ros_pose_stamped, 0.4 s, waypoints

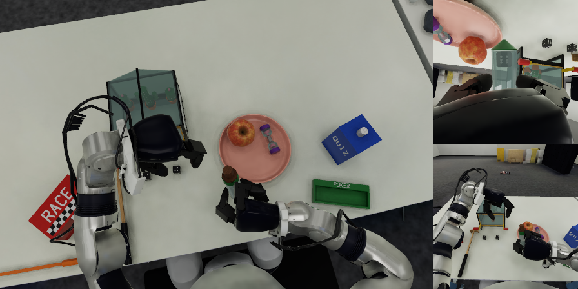R 268 -46 131, 83 19 -53, -27 96 -7, 33, tips -20 63 131, -21 101 125, -47 35 52. L 313 59 228, -34 -17 -92, 5 -98 17, 47, tips 21 56 133, 20 108 132, 49 36 55. Camera 181 6 755, 30 -5 -95, -18 -98 0
right_pose: {position: {x: 0.2682, y: -0.0463, z: 0.1306}, orientation: {x: -0.136, y: 0.864, z: 0.034, w: 0.483}}
right_gripper: {position: 0.0330}
right_thumb: {thumb_x: -0.0198, thumb_y: 0.0629, thumb_z: 0.1309}
right_index: {index_x: -0.0206, index_y: 0.1015, index_z: 0.1247}
right_middle: {middle_x: -0.0474, middle_y: 0.0348, middle_z: 0.0522}
left_pose: {position: {x: 0.3131, y: 0.0586, z: 0.2278}, orientation: {x: 0.981, y: 0.010, z: -0.174, w: 0.087}}
left_gripper: {position: 0.0472}
left_thumb: {thumb_x: 0.0215, thumb_y: 0.0559, thumb_z: 0.1334}
left_index: {index_x: 0.0203, index_y: 0.1084, index_z: 0.1321}
left_middle: {middle_x: 0.0491, middle_y: 0.0362, middle_z: 0.0553}

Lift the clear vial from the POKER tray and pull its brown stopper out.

right_pose: {position: {x: 0.2678, y: -0.0457, z: 0.1316}, orientation: {x: -0.136, y: 0.863, z: 0.035, w: 0.485}}
right_gripper: {position: 0.0000}
right_thumb: {thumb_x: -0.0198, thumb_y: 0.0634, thumb_z: 0.1308}
right_index: {index_x: -0.0206, index_y: 0.1016, index_z: 0.1247}
left_pose: {position: {x: 0.3057, y: -0.0291, z: 0.2157}, orientation: {x: 0.980, y: 0.010, z: -0.178, w: 0.088}}
left_gripper: {position: 0.0443}
left_thumb: {thumb_x: 0.0215, thumb_y: 0.0558, thumb_z: 0.1334}
left_index: {index_x: 0.0203, index_y: 0.1085, index_z: 0.1321}
left_middle: {middle_x: 0.0491, middle_y: 0.0362, middle_z: 0.0552}
